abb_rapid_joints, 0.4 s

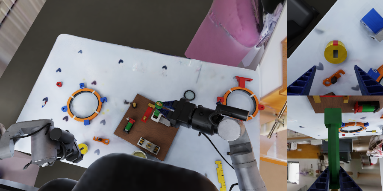R joints -22 -34 17 -98 -89 58 27, 386 -18 194, 23 84 -50, -96 26 0, 18. L joints -4 81 -43 -137 45 65 -107, 159 287 72, 0 0 -100, 70 71 0, 71. Camera 140 -12 915, 36 8 -93, 23 -97 0
T_ROB_R: MoveAbsJ [-21.5,-34.0,17.4,-98.1,-89.0,57.9,26.9], vmax, fine, tool0;
T_ROB_R: g_MoveTo 17.7;
T_ROB_L: MoveAbsJ [-3.9,80.5,-42.6,-137.4,44.8,65.2,-107.0], vmax, fine, tool0;
T_ROB_L: g_MoveTo 71.2;

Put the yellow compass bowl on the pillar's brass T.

T_ROB_R: MoveAbsJ [-20.6,-32.7,18.3,-95.5,-88.5,56.7,23.9], vmax, fine, tool0;
T_ROB_R: g_MoveTo 0.0;
T_ROB_L: g_MoveTo 72.3;
